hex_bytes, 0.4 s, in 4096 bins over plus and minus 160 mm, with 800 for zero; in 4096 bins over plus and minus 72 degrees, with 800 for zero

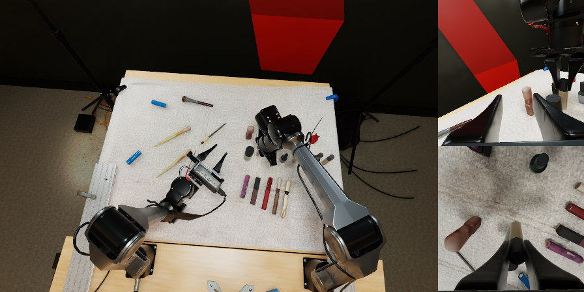R 156 800 284, -6 99 9, 24 10 -97, 17. L 8 758 263, 64 -6 77, 76 19 -62, 36. Camera 904, 1 94 35, 100 -1 0

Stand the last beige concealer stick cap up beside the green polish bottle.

80581D91D7A980A7F7FFF7F78007FF800800800A08
